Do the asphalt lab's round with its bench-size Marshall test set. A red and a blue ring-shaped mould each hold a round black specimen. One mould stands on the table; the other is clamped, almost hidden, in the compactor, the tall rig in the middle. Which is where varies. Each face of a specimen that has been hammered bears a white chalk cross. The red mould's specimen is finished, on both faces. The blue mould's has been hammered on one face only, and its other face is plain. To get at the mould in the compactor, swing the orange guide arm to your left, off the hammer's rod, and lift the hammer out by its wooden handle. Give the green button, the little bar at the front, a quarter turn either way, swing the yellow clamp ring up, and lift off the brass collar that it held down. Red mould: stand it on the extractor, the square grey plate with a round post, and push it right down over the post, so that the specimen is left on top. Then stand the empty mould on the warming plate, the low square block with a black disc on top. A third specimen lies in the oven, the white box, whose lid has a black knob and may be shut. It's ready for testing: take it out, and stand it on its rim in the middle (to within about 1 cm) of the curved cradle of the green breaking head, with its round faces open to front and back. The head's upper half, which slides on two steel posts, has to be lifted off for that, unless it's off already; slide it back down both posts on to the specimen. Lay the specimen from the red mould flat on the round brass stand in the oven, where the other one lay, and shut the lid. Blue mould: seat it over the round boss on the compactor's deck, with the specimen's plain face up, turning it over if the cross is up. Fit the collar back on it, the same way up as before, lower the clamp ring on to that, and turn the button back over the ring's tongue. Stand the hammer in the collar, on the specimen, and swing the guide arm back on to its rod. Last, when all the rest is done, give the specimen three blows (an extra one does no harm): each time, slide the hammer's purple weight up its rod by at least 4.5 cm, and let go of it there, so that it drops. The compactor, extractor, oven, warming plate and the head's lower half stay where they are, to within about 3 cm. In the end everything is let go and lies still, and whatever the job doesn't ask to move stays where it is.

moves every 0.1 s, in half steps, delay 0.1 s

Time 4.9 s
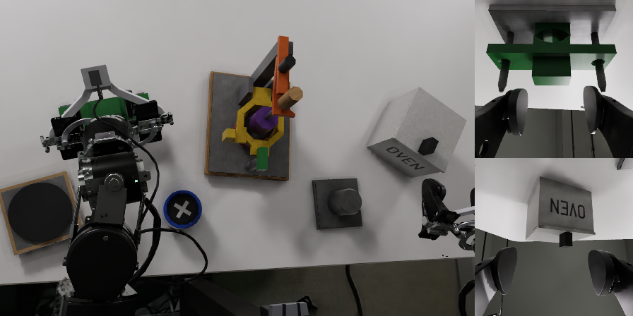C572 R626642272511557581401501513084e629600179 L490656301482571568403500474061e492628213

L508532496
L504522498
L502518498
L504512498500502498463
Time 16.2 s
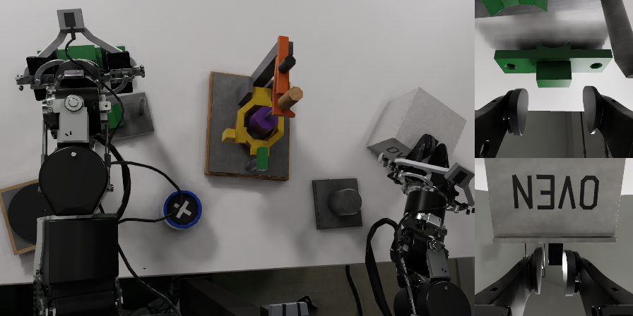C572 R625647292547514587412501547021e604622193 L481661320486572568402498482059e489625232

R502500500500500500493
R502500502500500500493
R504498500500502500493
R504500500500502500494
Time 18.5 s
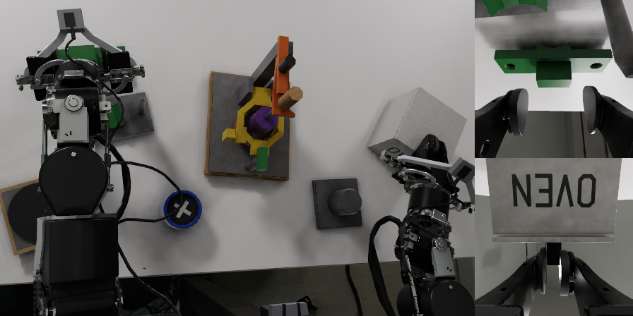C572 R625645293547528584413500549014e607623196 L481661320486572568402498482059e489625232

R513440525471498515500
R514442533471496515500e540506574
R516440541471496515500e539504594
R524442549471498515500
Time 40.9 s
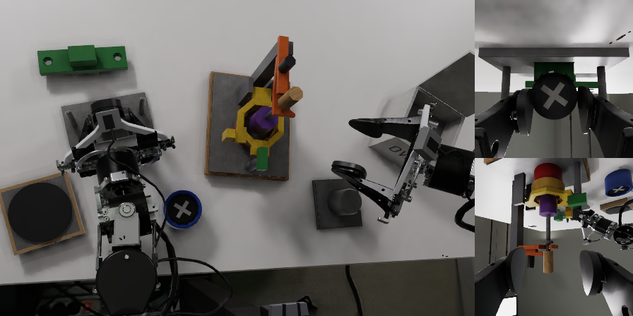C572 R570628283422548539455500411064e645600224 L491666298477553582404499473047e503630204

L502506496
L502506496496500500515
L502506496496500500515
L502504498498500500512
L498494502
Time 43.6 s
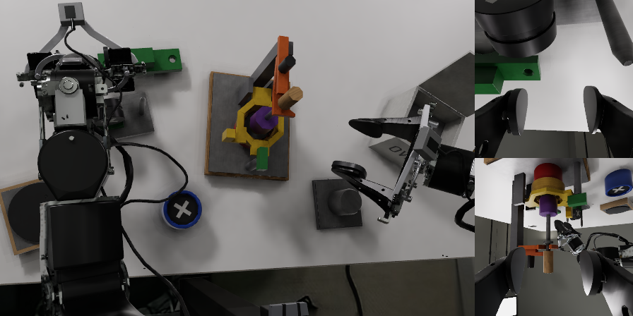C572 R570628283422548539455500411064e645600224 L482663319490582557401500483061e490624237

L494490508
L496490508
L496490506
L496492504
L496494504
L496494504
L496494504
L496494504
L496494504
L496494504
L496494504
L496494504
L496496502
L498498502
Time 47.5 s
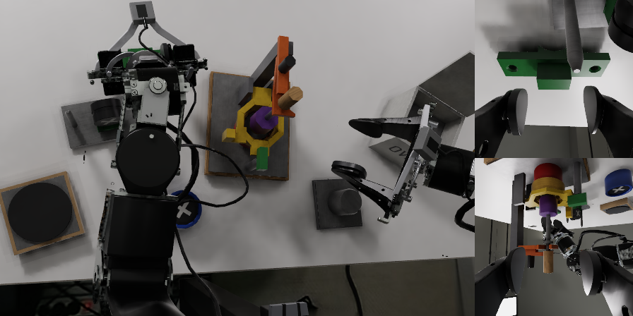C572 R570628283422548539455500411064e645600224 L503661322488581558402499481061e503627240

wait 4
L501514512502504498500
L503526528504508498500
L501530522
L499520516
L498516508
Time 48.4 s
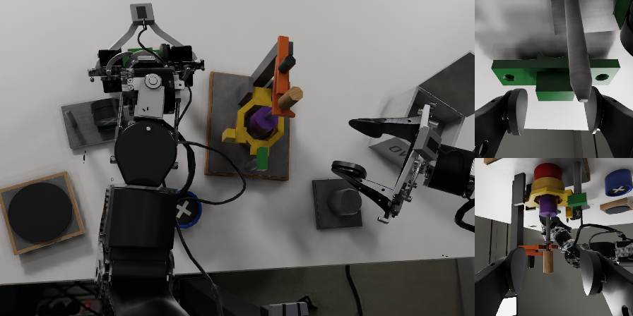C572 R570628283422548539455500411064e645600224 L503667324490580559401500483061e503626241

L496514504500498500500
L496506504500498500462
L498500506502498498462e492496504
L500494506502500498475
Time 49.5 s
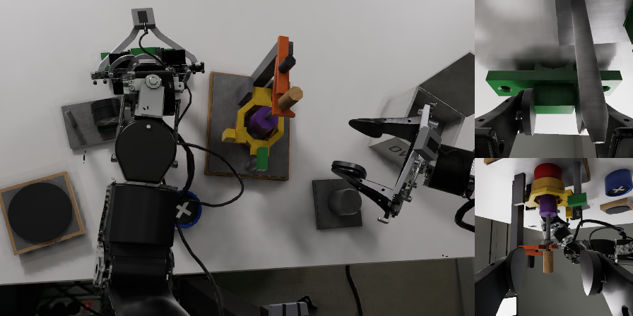C572 R570628283422548539455500411064e645600224 L504669324490581558402501483040e503626242

L489456511
L490462510
L492476508
L492486508
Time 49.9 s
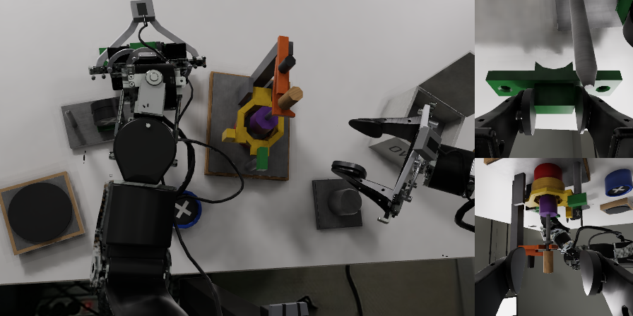C572 R570628283422548539455500411064e645600224 L504664325490580558402501483040e502626242

L492490508
L492490506
L492490506
L492490506
L492490508
L492490508
L494492506
L494494504
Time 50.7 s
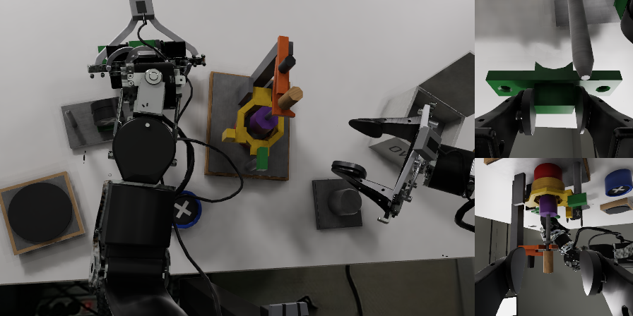C572 R570628283422548539455500411064e645600224 L503663325489580559402500482040e502626242

L494494504
L494494504
L496494504
L496494504
L496494504
L496494504
L496494504
L498494504
L498494504
L498496504
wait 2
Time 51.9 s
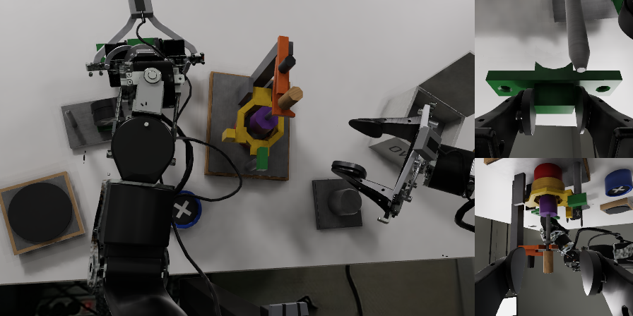C572 R570628283422548539455500411064e645600224 L503663325489580559402500482040e501625242

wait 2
L483478485488498497490
L467456472476494495490
L442424455482492497490
L427410440490490500490
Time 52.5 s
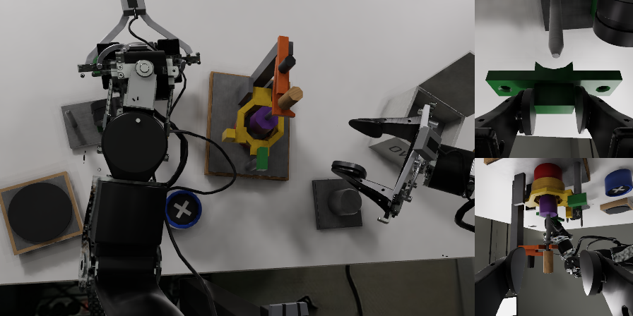C572 R570628283422548539455500411064e645600224 L498656319491587548402500481040e496624241

L428416418502490504490
L438428407508492506490
L474470413516494507490e449504403
L502502426524496509490e471510392
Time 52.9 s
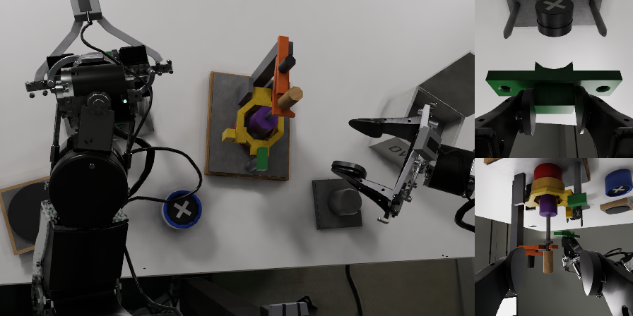C572 R570628283422548539455500411064e645600224 L487640306485583553404500473040e488624232

L517534447512502507490
L518546469
L512534491
L512528497
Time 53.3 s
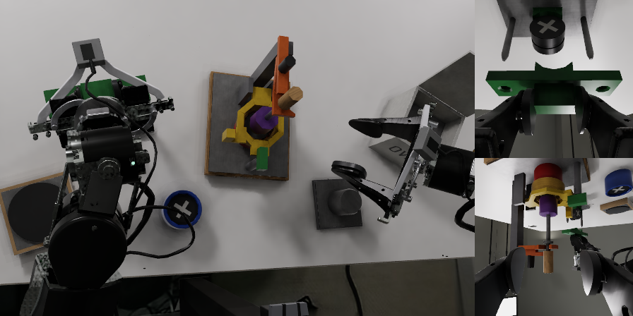C572 R570628283422548539455500411064e645600224 L489645299483579559403498474040e485625221

L508518496
L506512496e496498496
L506506498e494498498
L502506498
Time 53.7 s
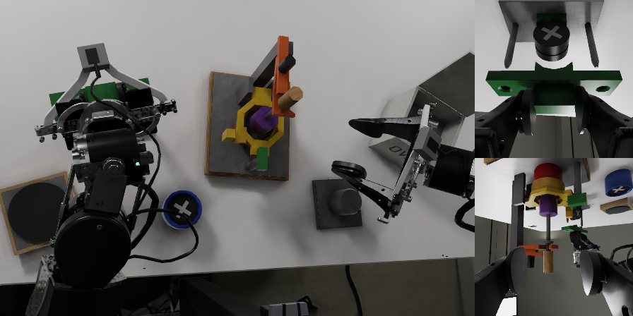C572 R570628283422548539455500411064e645600224 L491647299484580558403499474040e486626221

L500504498
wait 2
L500504498
L500504498
L502508498
L502512498498502500490
L504518498
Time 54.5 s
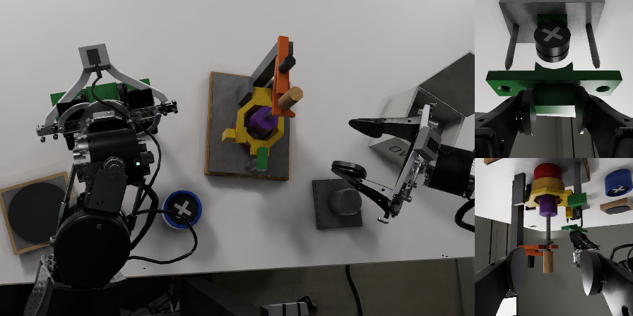C572 R570628283422548539455500411064e645600224 L491647299483579558403498474040e486625221

L506522498
L506522496
L508522496
L508522496
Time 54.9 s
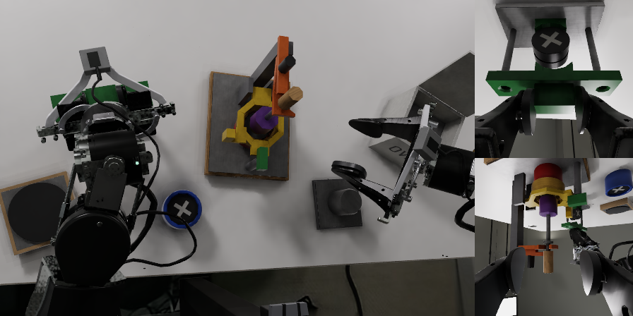C572 R570628283422548539455500411064e645600224 L490650300483579558403498474040e486626220

L506522496
L506524496
L504524496
L504522496
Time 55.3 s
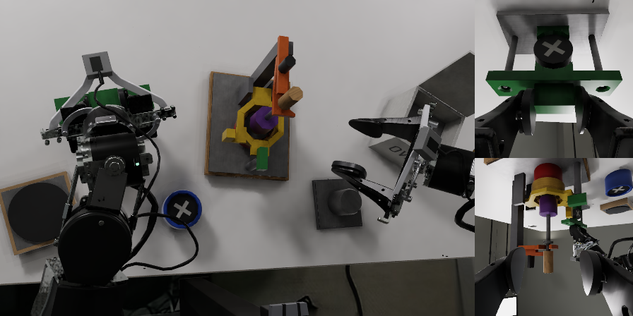C572 R570628283422548539455500411064e645600224 L491654299484580558403498475040e487626219

L504520494498500498490
L506514494
L506510496
L504508496
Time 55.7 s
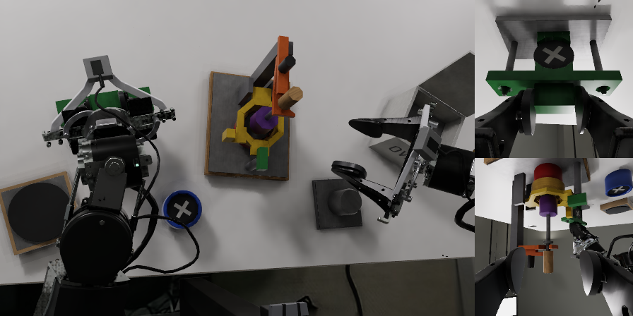C572 R570628283422548539455500411064e645600224 L491655299484580558403499475040e488626218

L504508496
L504508496
L504508496
L502508496
L502506496
L502506494
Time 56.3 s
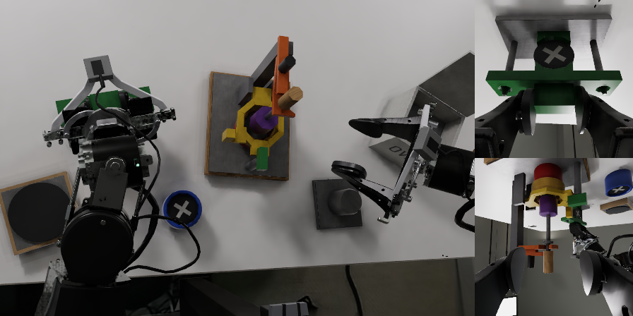C572 R570628283422548539455500411064e645600224 L491655299484579558403498475040e488627218

L502506494
L502506494
L502506494
L502506494
L502508494496500498521
L502508496496500498521
L502504496498500500516
L502504496
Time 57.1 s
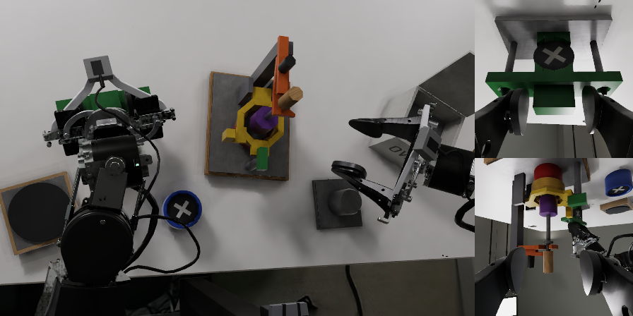C572 R570628283422548539455500411064e645600224 L491656300484580558403498475059e488627218

L502504496
L504504496
L504504496
L502470490500500500500
L499436486
L508394496512518503500
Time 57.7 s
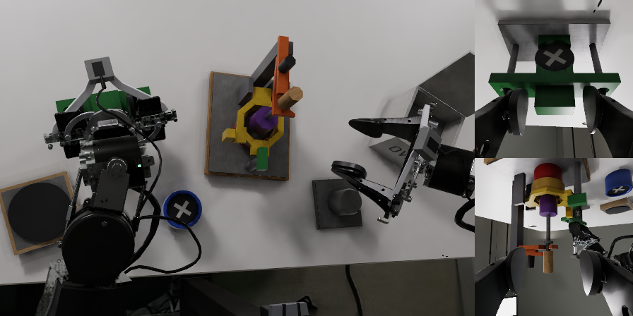C572 R570628283422548539455500411064e645600224 L493652297485582556403499475059e486626219

L513366511522532505500
L525352519528542505460
L529350523530548507460e426446546
L553362527524558507460e429436567
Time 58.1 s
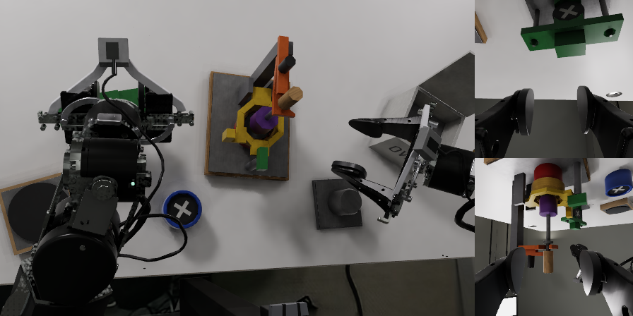C572 R570628283422548539455500411064e645600224 L499627299503572569400502502027e479620225

L571378525518566509473
L599402531508568504487
L612422534502568504500e500440620
L631448532496566506500e522440625
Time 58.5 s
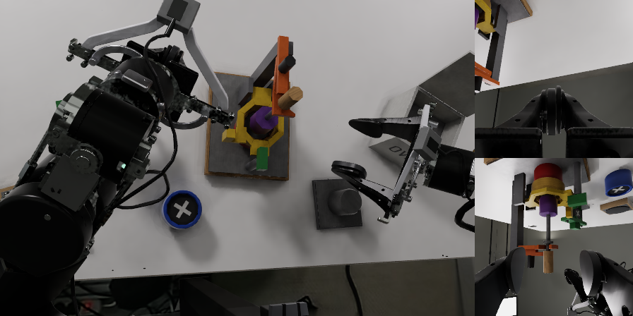C572 R570628283422548539455500411064e645600224 L518610303534570562413499549000e474611242

L635466529491562512500
L641496519485552515500
L646516513481544517500
L624532504481532519500
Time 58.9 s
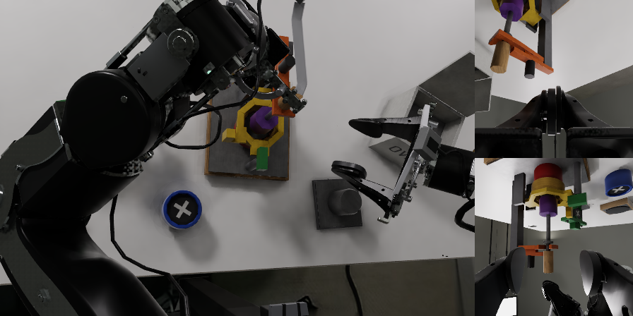C572 R570628283422548539455500411064e645600224 L543611307545580539435499576000e484603262

L604532503485522517500
L570524499491512514500e544468540
L548516496494508510500e523466529
L522506501498506508500
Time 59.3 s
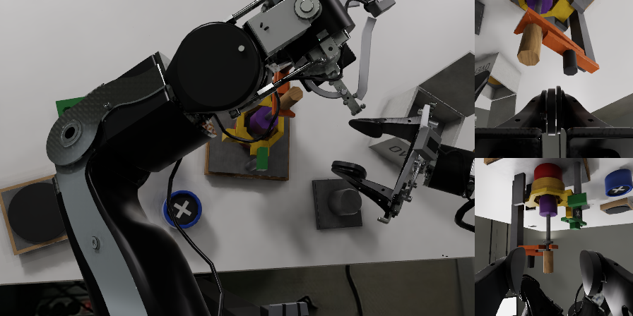C572 R570628283422548539455500411064e645600224 L558617307541587527443501582000e495598271

L514504505
L510500500
L504498498e494484506
Le492484506
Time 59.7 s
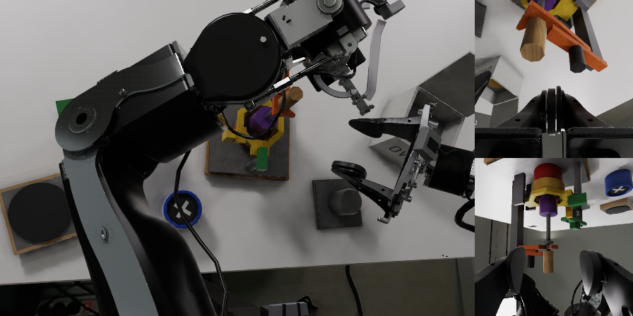C572 R570628283422548539455500411064e645600224 L561618307541588526445501583000e496596273

L494496502
L494498504
L496498502
hold
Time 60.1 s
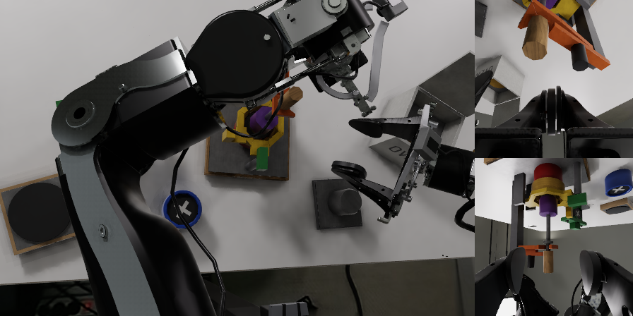C572 R570628283422548539455500411064e645600224 L560618307540588526445501583000e496595273

L496498502
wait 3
L496524504
L494550508502500504500
L482552497498498504500
L473534485496496502500e463494488
L460512492498494500500e448478491
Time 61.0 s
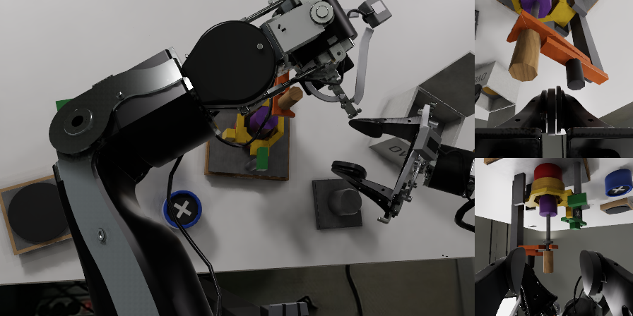C572 R570628283422548539455500411064e645600224 L559624308541587527443500582000e493596271

L444504497500492504500
L439502511502490504500
L441504515500490504500
L449502524500488502500e466478492
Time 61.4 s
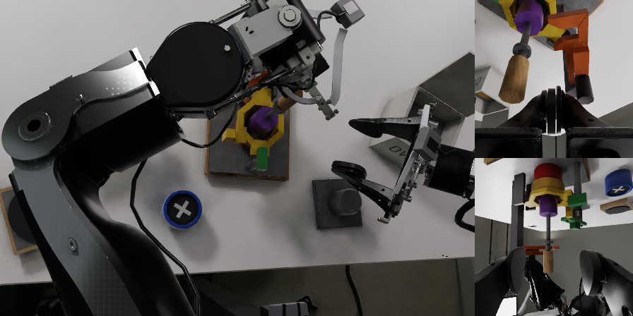C572 R570628283422548539455500411064e645600224 L550625308538588529440499580000e486593270

L456500530500488500500e472476497
L466500536500490502500
L478500535500490502500
L491498526502492500500
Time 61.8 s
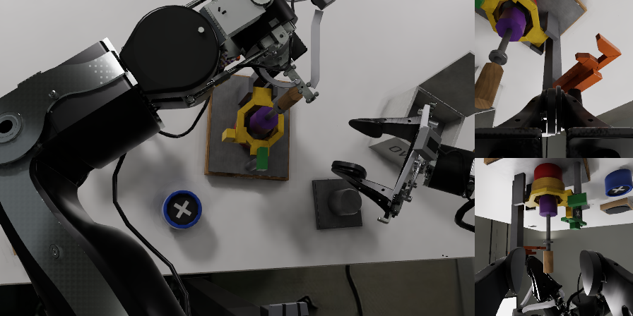C572 R570628283422548539455500411064e645600224 L544625313536588530435500576000e482591269

L499498518
L503496512
L504496506
L506496502
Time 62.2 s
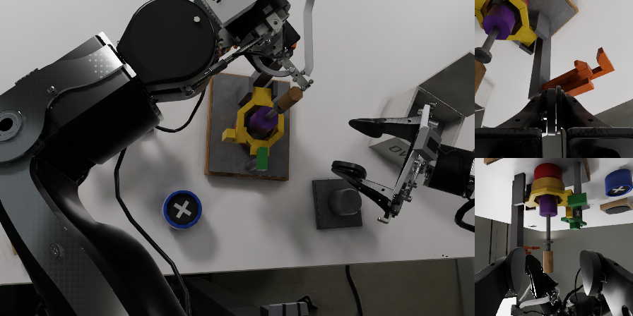C572 R570628283422548539455500411064e645600224 L543626315535588531434500575000e482590269

L506496502
L506496502
L506496502
L506496502
L506496502
L506496502
L504496500
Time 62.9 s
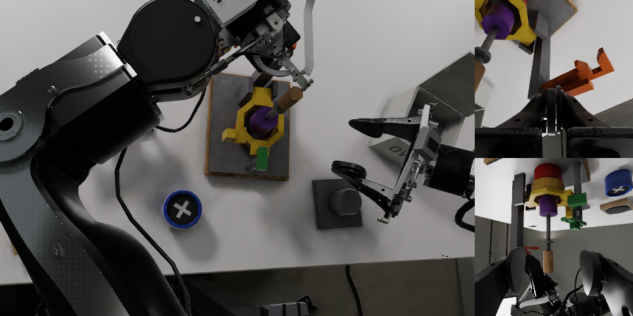C572 R570628283422548539455500411064e644600225 L543626315535588531434500575000e482590269

L504496500
L504498500
L504498502
L504498502
R471480517502500504481 L495474486
R444462531504498506481 L485452469
R416444548506496510489 L471468439513506483500
R405438555506496508500 L456502418526512467500
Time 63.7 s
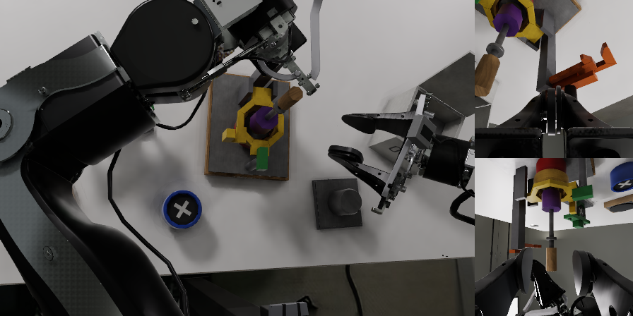C572 R563624288422548540455500411046e640603231 L544618311542583536436499577000e477590263

R420448546506496508500 L441540395524516463540
R440458533506496506500 L433552387520516465540
R465478518 L439546397516512469535
R473484511502496504500 L443546405511510473515
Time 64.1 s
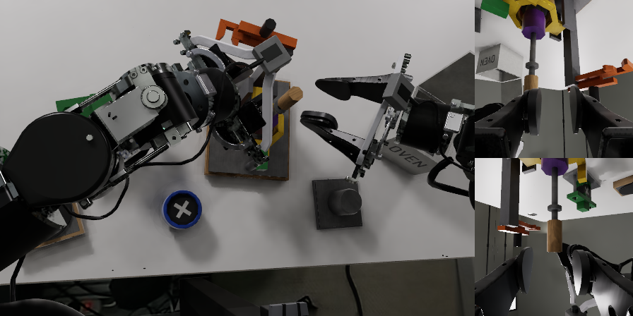C572 R552617295420544540456501410046e633607243 L536622293569559543448499585041e461594242

R484492505 L453538432507506482500
R490498500 L460536452500502490500
R494500498 L475522471502500494500
R496500498 L481518477500500496500
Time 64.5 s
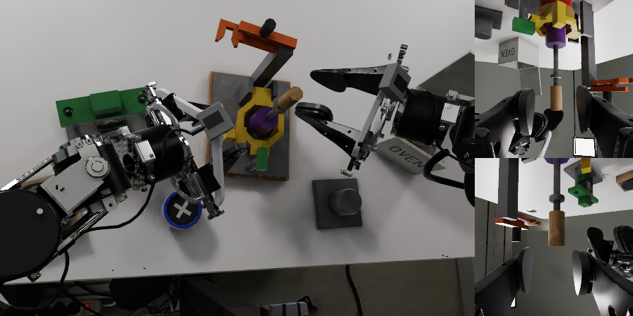C572 R551616296419543540456501410046e631607245 L531626283577547543452499588045e454591227

R494500498 L487512485
R494500498 L490510494
R494500498 L492506498
R496500498 L494504498
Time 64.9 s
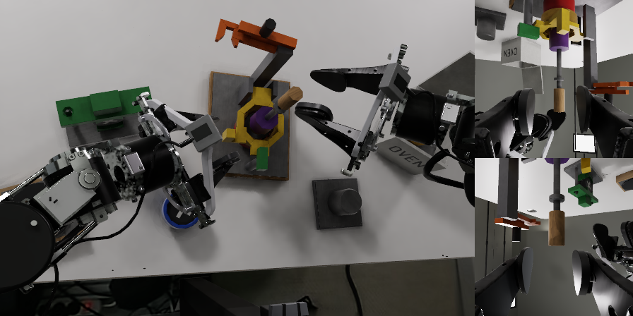C572 R551616296419543540456501410046e631607245 L530627281578546543452500588045e453590225

R496500496 L494504498
R496500498 L494504498
R496500498 L494504498
R496500498 L494504498
R496500498 L496504498
R496500498
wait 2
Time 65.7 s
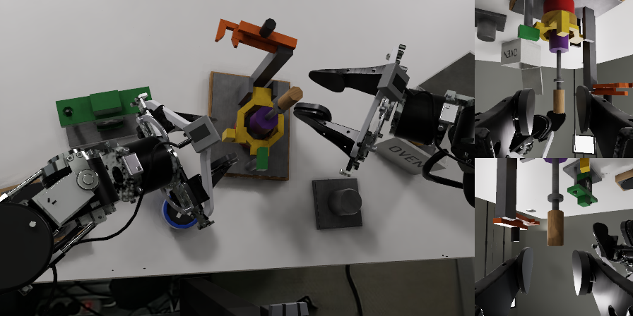C572 R551616295419543540456500410046e630608245 L529627281578546543452500588045e453590225

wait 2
R488518501
R476536503
R478538499
R488532495
R496524498
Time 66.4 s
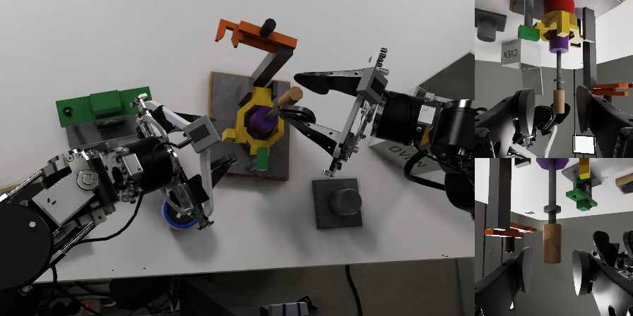C572 R547621296419543539457501410046e628610244 L529628281578546543452500588045e453590225

R500522500
R500514500498500498460
R500508500500500498460
R500502500500500500473
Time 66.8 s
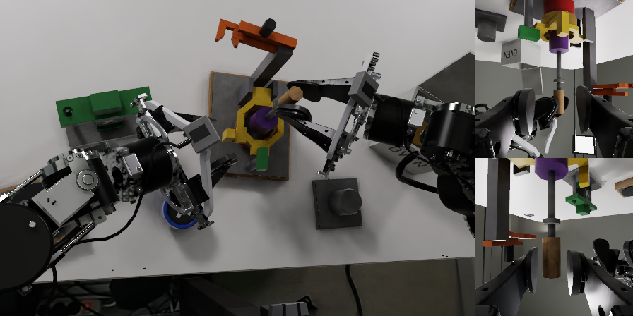C572 R547624296419544539457500410020e627611243 L529628281578546543452500588045e453590225

R500502498500500500486
R500502498500500500486
R500502498500500500486
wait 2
R498476504502500504490
R496450508506502508490
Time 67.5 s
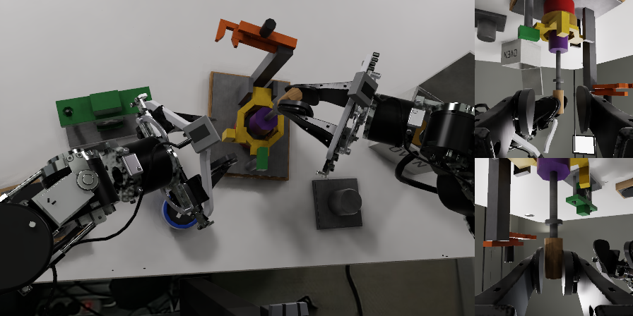C572 R547624296419544539456500410020e627611244 L529628281578546543452500588045e453590225

R498428506504502506490
R496406504506500506490
R496410504508498506490
R498426506508498506490
